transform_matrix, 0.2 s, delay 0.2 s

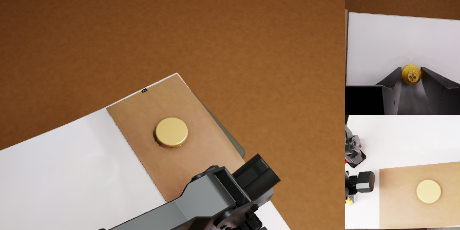R 124 -101 25, 29 -25 -92, -63 -77 1, 21. Camera -182 -59 856, 50 16 -85, 31 -95 0
matrix: 0.716 -0.633 0.295 0.124 -0.581 -0.774 -0.250 -0.101 0.387 0.008 -0.922 0.025; gripper: 0.021

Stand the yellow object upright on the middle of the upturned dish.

matrix: 0.870 -0.334 0.363 0.160 -0.304 -0.943 -0.137 -0.054 0.388 0.009 -0.922 0.062; gripper: 0.015
